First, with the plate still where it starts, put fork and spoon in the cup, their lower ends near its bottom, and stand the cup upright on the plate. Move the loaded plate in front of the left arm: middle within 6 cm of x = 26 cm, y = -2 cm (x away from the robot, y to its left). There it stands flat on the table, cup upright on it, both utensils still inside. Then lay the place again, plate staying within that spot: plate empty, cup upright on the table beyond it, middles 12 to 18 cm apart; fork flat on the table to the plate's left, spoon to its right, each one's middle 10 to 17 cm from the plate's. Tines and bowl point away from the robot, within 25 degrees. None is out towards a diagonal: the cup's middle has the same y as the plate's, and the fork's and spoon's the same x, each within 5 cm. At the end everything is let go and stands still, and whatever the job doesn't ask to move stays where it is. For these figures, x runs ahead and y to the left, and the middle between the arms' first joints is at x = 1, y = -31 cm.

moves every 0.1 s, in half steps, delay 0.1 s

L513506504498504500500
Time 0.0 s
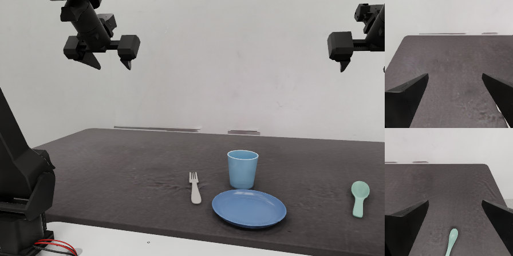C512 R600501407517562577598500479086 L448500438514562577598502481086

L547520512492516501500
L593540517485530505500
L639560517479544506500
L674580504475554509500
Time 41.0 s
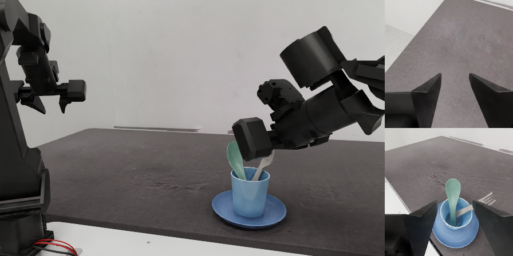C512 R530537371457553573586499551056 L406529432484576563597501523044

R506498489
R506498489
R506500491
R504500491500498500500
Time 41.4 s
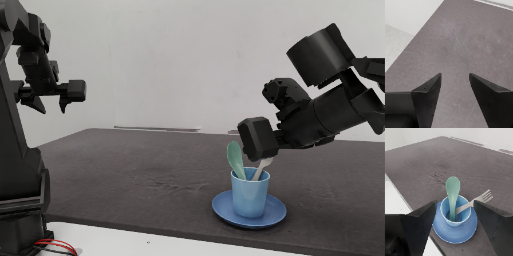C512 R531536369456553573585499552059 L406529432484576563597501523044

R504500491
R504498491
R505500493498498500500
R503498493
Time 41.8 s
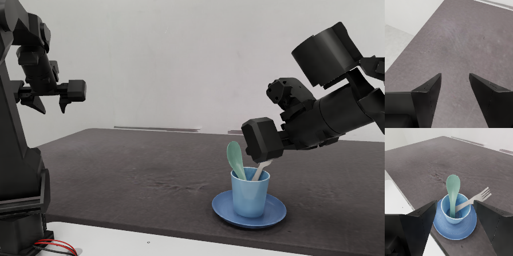C512 R532536367455553572585499553059 L406529432484576563597501523044

R505496493
R502498489
R504498491
R504496491500498500500
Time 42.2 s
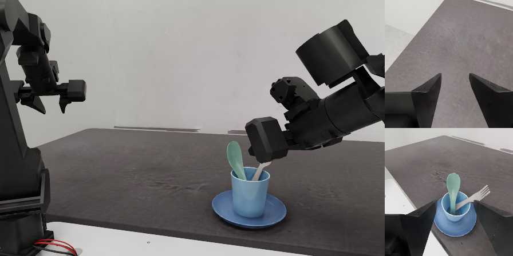C512 R533536366455553572584499554059 L406529432484576563597501523044

R505498493
hold
hold
hold
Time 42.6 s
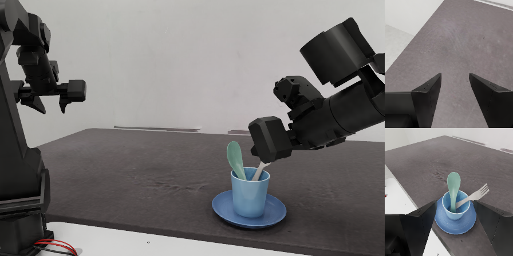C512 R533536365454553571584500554059 L406529432484576563597501523044

hold
R502506502499498496500
R507522505498494488500
R516544507492488477500
R524564508486482470500
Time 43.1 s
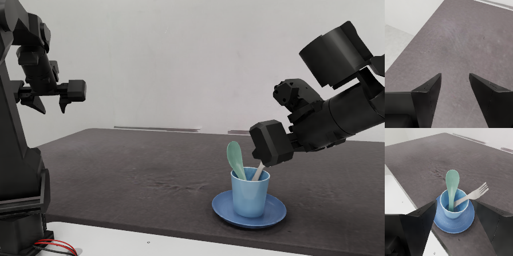C512 R535538366456556570583496556059 L406529432484576563597501523044

R531576504482480469500
R536580497478476471500
R537576493478474478500
R536570487477474486500
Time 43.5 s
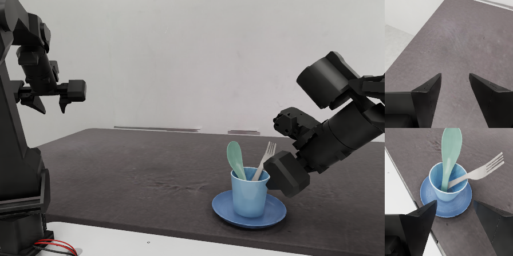C512 R542553366460573555572489568059 L406529432484576563597501523044

R529558482479476494500
R523544481484480499500
R516530485488484502500
R508516490492492503500
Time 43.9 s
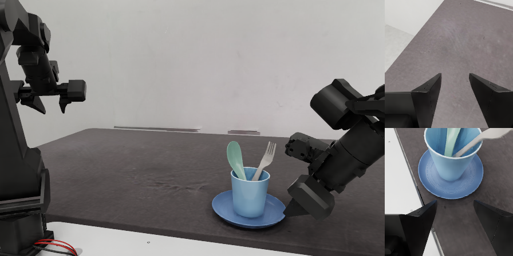C512 R547564363456581538560496580059 L406529432484576563597501523044

R503506495
hold
hold
hold
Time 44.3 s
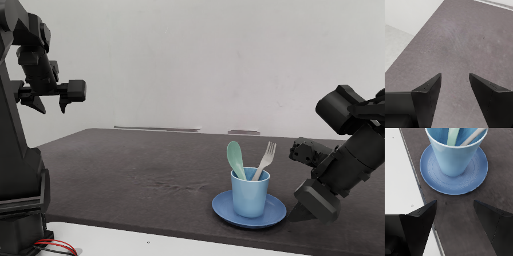C512 R548565362454582535559499581059 L406529432484576563597501523044

hold
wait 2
R495510505500500498526
R487518508500498500526
R486524511500500500514
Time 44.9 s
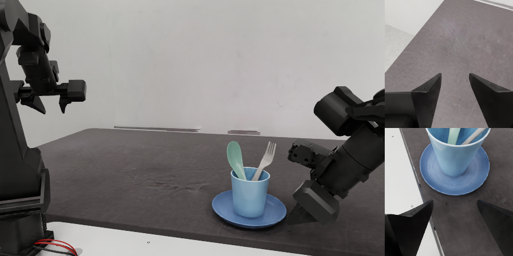C512 R547566362454582534558499581080 L406529432484576563597501523044

R488524512
R488524512
R493516507
R487506508
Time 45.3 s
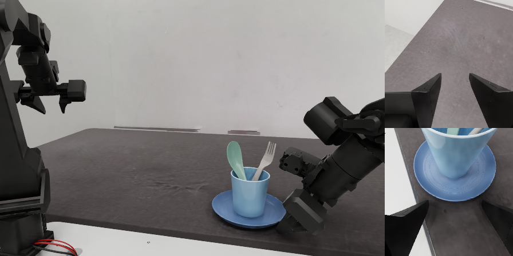C512 R545571364454582534558499581086 L406529432484576563597501523044

R482500513
R486498513
R486500513500496500500
R480500514500490500500
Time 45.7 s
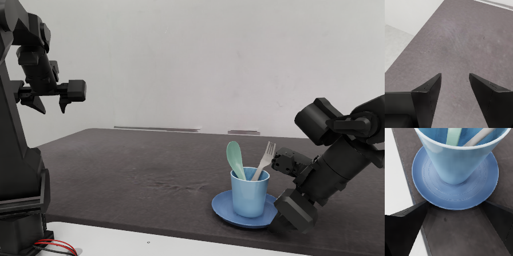C512 R542571366454582534558499581086 L406529432484576563597501523044

R475498517502488500500
R475498517502490500500
R475498517500490500500
R478498514500492502500
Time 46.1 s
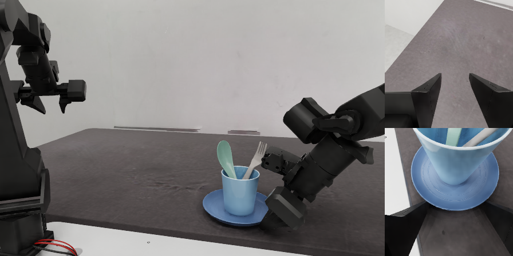C512 R537571369452582531552499585086 L406529432484576563597501523044

R481498516500492502500
R479498516500492500500
R475498517502490500500
R473498517502490500500
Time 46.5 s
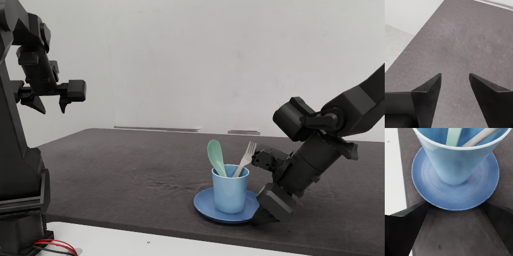C512 R533571372450582528547499588086 L406529432484576563597501523044

R475498517500490500500
R475496519500490500500
R484498511500494500500
R484500511500494500500
